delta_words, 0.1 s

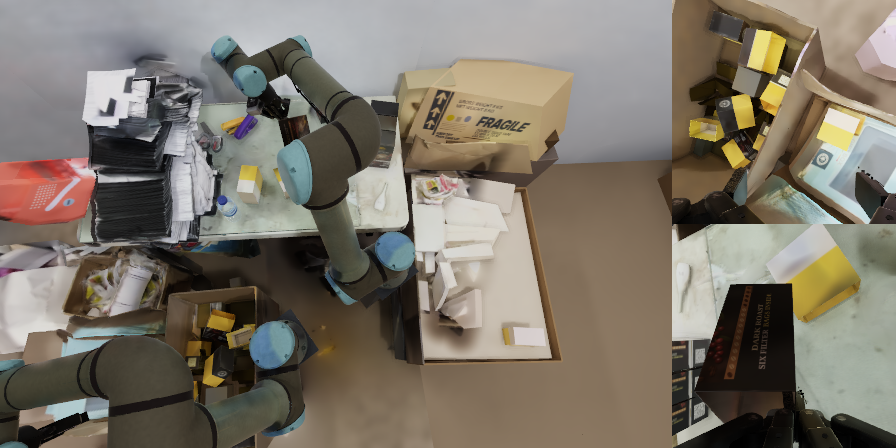R -173 1000 736, 41 91 -8, -90 42 10, 3. L -681 1020 -181, 16 98 14, -88 21 -43, 87. Camera 1186, 0 94 34, 100 0 0

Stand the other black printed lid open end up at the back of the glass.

R left 20 down 24 away 62 tipaway 16 cw 6 tipright 2 close 2 L open 1
